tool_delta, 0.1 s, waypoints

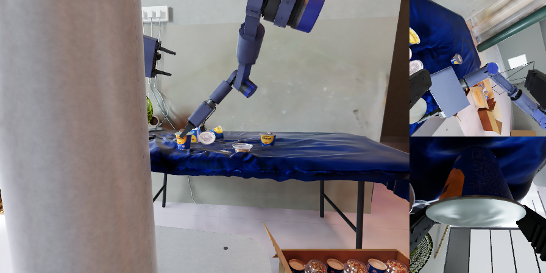R -78 146 853, -66 75 7, -11 0 -99, 71. L -138 -123 925, 96 27 7, 27 -87 -42, 81. Camera 217, 0 18 98, 100 0 0

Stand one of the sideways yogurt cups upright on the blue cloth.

R503500504500501500495 L500501500501499500501
